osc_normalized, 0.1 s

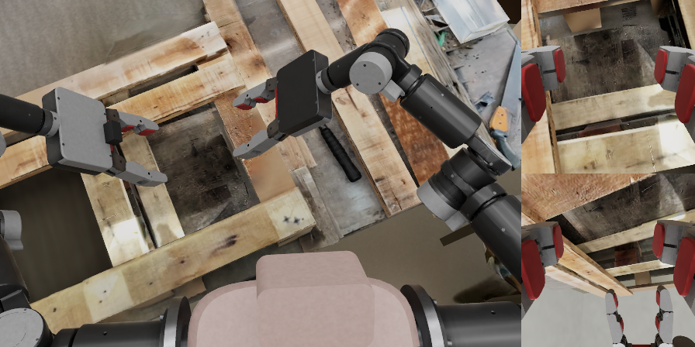R 472 80 207, 1 64 -77, -100 5 3, 106. L 412 275 227, 9 -49 -86, -99 -14 -2, 106. Camera 34 49 1213, 31 -1 -95, -5 -100 -1

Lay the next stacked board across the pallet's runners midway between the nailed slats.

[0.036, -0.033, 0.029, 0.004, 0.003, -0.061, -1.00, 0.000, 0.000, 0.000, 0.000, 0.000, 0.000, -1.00]
